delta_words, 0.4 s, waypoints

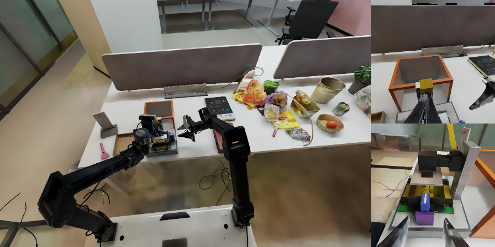R -59 712 528, -94 31 -10, -11 -1 99, 41. L -180 586 506, 10 17 98, 99 -1 -10, 0. Camera 831, -3 77 64, 100 3 0

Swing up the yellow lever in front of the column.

R tipaway 0 close 1 L left 3 up 9 away 23 tipleft 1
